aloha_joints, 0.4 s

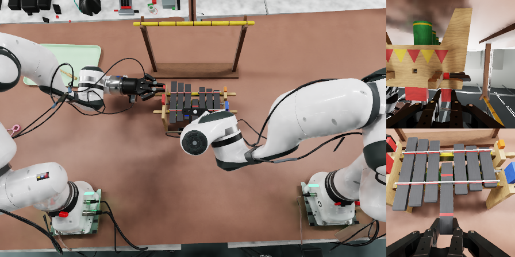R joints 65 18 7 -123 -45 139 109, 252 13 134, 45 -2 -89, -4 -100 0, 27. L joints 15 41 -29 -124 -85 108 -20, 448 152 149, -10 -100 0, 100 -10 0, 20. Camera -90 16 1039, 36 1 -93, -3 -100 -2
[0.264, 0.714, -0.501, -2.169, -1.482, 1.884, -0.352, 0.22, 1.137, 0.310, 0.116, -2.142, -0.791, 2.434, 1.910, 0.30]

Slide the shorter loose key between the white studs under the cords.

[0.264, 0.714, -0.501, -2.169, -1.482, 1.884, -0.352, 0.00, 1.125, 0.318, 0.100, -2.131, -0.813, 2.457, 1.902, 0.00]
